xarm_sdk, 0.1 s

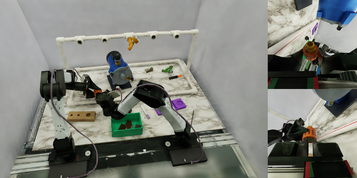R 338 144 115, 98 15 -11, 1 -60 -80, 9. L 371 158 113, 10 -93 -36, 14 -34 93, 52. Camera -425 22 886, 71 -9 -70, -12 -99 0
right.set_servo_cartesian([337.9, 143.9, 114.9, -97.5, -36.4, -76.6])
right.set_gripper_position(87)
left.set_servo_cartesian([370.7, 157.9, 112.5, 111.1, 5.6, 8.1])
left.set_gripper_position(511)

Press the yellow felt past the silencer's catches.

right.set_servo_cartesian([341.2, 140.6, 110.9, -98.2, -37.5, -76.6])
right.set_gripper_position(80)
left.set_servo_cartesian([368.4, 155.9, 112.8, 111.3, 6.3, 7.7])
left.set_gripper_position(105)
